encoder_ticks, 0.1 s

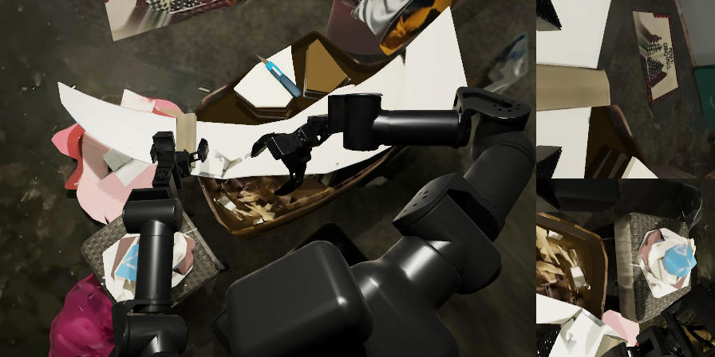R joints -9 -66 36 -123 -26 25 38, 332 -132 141, 13 70 -70, 99 -17 1, 82. L joints -39 11 -52 -64 34 30 -2, 589 -55 57, 59 -51 -63, -63 -77 3, 82. Camera 151 -6 1142, 16 -14 -98, -65 -76 0
1948,1296,2454,652,1755,2333,2486,82,1600,2173,1454,1317,2440,2391,2028,82

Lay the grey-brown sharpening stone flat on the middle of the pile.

1948,1296,2454,652,1755,2333,2486,82,1588,2171,1431,1345,2458,2368,2025,82
